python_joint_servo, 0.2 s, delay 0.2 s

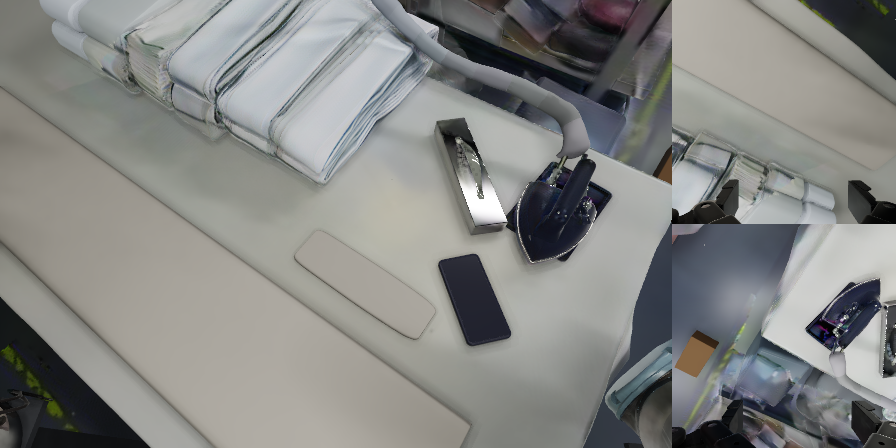R joints 44 -127 110 -94 -71 -42, 368 -588 431, 48 -2 -88, 1 100 -2, 87. L joints 72 -126 112 -104 -81 -15, 381 582 430, 49 1 -87, -1 100 1, 88. Camera 20 -53 686, 51 7 -85, 7 -100 -4
right.servo_j([0.763, -2.217, 1.918, -1.646, -1.238, -0.731])
right.gripper.move(0.087)
left.servo_j([1.260, -2.196, 1.950, -1.816, -1.415, -0.269])
left.gripper.move(0.088)

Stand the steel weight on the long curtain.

right.servo_j([0.879, -2.116, 1.946, -1.785, -1.275, -0.647])
